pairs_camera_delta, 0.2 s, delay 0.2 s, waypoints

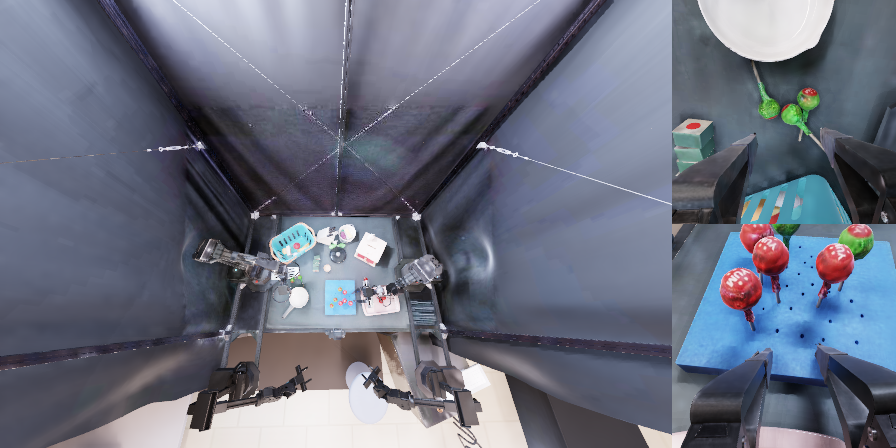R 107 435 1146, -89 30 35, -14 -90 42, 32. L -256 308 1113, 14 50 85, -98 19 5, 49. Camera 1246, 3 -44 -90

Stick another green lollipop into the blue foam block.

R: position x=+1 y=+0 z=+2 rotation rx=-0.4 ry=+0.1 rz=-0.2 grip=-1 | L: position x=-15 y=+0 z=+0 rotation rx=+4.8 ry=-2.9 rz=+14.6 grip=+1
